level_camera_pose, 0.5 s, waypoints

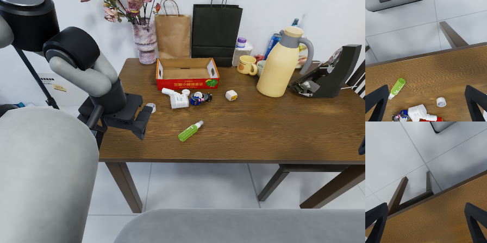R 400 290 187, 0 100 0, -86 0 50, 89. L -132 308 269, 0 100 9, -98 -2 21, 89. Base. Camera 554, 1 71 70, 100 -1 0
R600572297500600500414500550089 L467577317500600509402498521089 B500500500

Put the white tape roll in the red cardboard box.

R600573297 B525498500
